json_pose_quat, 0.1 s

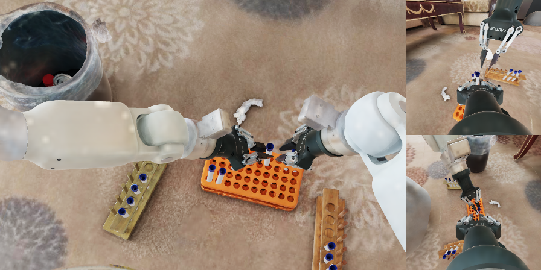R 474 -56 246, 5 40 -92, 100 -9 2, 24. L 492 -34 185, 33 -67 -67, -89 -46 1, 11. Camera 87 -15 1212, 36 12 -92, 31 -95 0
{"right": {"position": [0.474, -0.056, 0.246], "rotation": [0.133, -0.720, -0.663, -0.156], "gripper": 0.024}, "left": {"position": [0.492, -0.034, 0.185], "rotation": [0.218, 0.780, -0.474, 0.345], "gripper": 0.011}}

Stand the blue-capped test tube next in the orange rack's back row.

{"right": {"position": [0.468, -0.075, 0.243], "rotation": [0.150, -0.732, -0.638, -0.188], "gripper": 0.025}, "left": {"position": [0.501, -0.038, 0.170], "rotation": [0.208, 0.784, -0.477, 0.339], "gripper": 0.000}}
